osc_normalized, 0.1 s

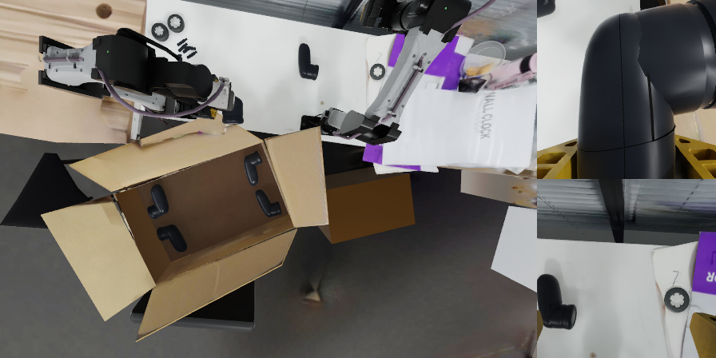R 274 -355 288, 45 1 -89, 0 -100 -1, 94. L -7 86 316, 0 -44 -90, -100 3 -1, 47. Camera -115 -35 942, -13 -7 -99, 11 -99 6

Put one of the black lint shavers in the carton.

[0.000, 0.000, 0.000, 0.000, 0.000, 0.000, -1.00, -0.075, -0.036, -0.011, -0.004, -0.008, -0.073, 0.94]
